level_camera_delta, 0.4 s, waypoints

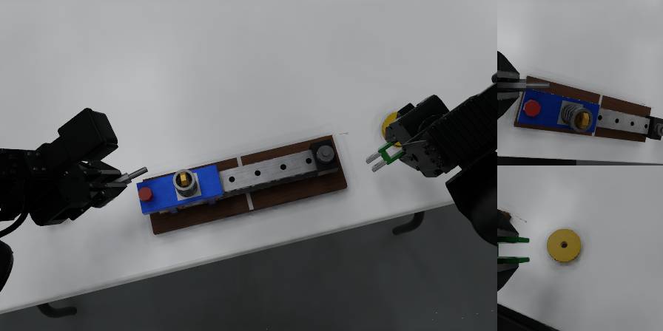R 210 716 237, -5 97 24, 58 22 -79, 24. L -185 716 182, 46 86 23, 45 -1 -89, 14. Camera 825, 0 96 28, 100 0 0

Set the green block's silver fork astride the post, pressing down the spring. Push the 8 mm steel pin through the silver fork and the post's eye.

R392462476535453475476 L527482486500525502486
